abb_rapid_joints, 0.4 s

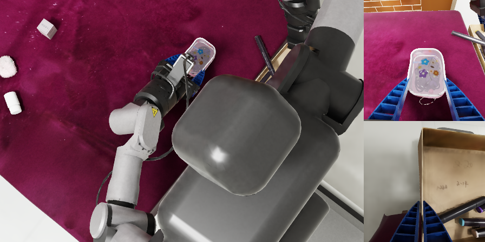R joints -22 -78 78 -74 70 -55 -105, 22 -458 -20, -52 21 -83, 6 98 21, 6. L joints -37 10 -58 -73 -111 -37 -36, 265 -221 55, -2 -82 -58, -100 3 0, 62. Camera 63 100 1492, 9 -12 -99, -81 -59 0
T_ROB_R: MoveAbsJ [-22.0,-78.0,77.7,-73.7,69.7,-55.0,-105.0], vmax, fine, tool0;
T_ROB_R: g_MoveTo 5.6;
T_ROB_L: MoveAbsJ [-36.5,9.8,-57.8,-73.3,-111.4,-37.2,-35.5], vmax, fine, tool0;
T_ROB_L: g_MoveTo 61.7;

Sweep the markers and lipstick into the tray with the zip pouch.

T_ROB_R: MoveAbsJ [-22.4,-78.9,77.8,-75.2,70.0,-54.9,-104.0], vmax, fine, tool0;
T_ROB_R: g_MoveTo 0.0;
T_ROB_L: g_MoveTo 51.5;
